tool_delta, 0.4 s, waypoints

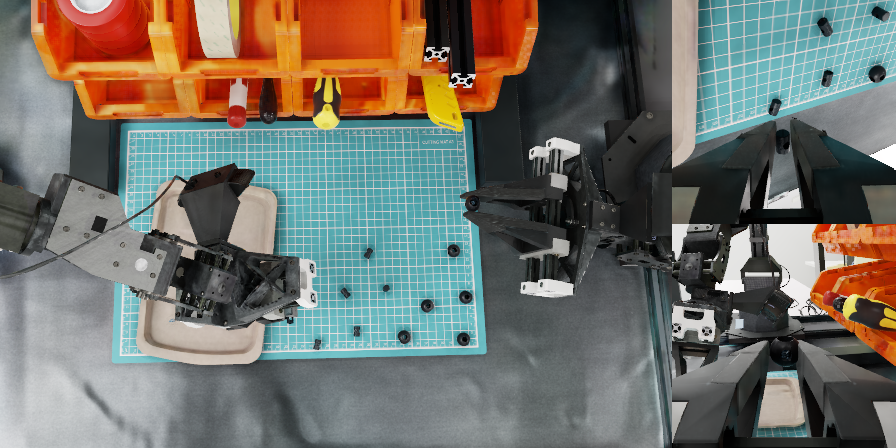R 158 608 133, -96 -24 12, 12 2 99, 14. L -34 730 41, 51 85 -13, 86 -49 13, 5. Camera 800, 3 98 18, 100 -3 0

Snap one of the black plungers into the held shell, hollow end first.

R500501500500500499486 L496508486485496524495
